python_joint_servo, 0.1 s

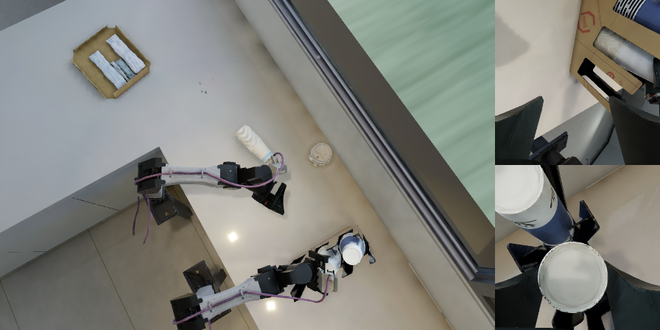R joints -12 80 61 -2 14 16, 419 -343 248, 83 -43 -35, -51 -84 -18, 69. L joints -28 99 79 -20 19 -61, 380 -75 202, 49 -62 -61, 18 -61 77, 87. Camera 220 -142 1438, 12 20 -97, 86 -50 0
right.servo_j([-0.210, 1.390, 1.059, -0.042, 0.249, 0.285])
right.gripper.move(0.069)
left.servo_j([-0.481, 1.731, 1.377, -0.349, 0.332, -1.065])
left.gripper.move(0.087)

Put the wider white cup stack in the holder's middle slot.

right.servo_j([-0.212, 1.394, 1.055, -0.042, 0.245, 0.283])
right.gripper.move(0.029)
